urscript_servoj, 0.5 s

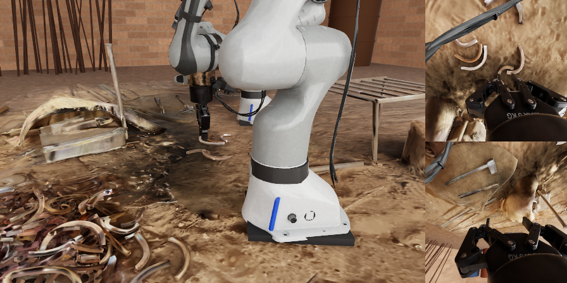R joints -3 -64 -6 -160 -2 127 -7, 354 -431 406, 50 1 -86, -2 100 0, 88. L joints -64 0 3 -157 -7 158 -69, 188 31 71, -3 -3 -100, -25 97 -3, 33. Camera 98 936 383, 6 -94 -35, -100 -6 0
servoj([-0.0510, -1.1103, -0.1039, -2.7974, -0.0337, 2.2116, -0.1147]) # right
rq_move(0) # right
servoj([-1.1253, 0.0076, 0.0458, -2.7374, -0.1189, 2.7598, -1.2063]) # left
rq_move(159) # left

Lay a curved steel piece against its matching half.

servoj([-1.0855, 0.0522, 0.1133, -2.6634, -0.0245, 2.7180, -1.6637]) # left
rq_move(161) # left
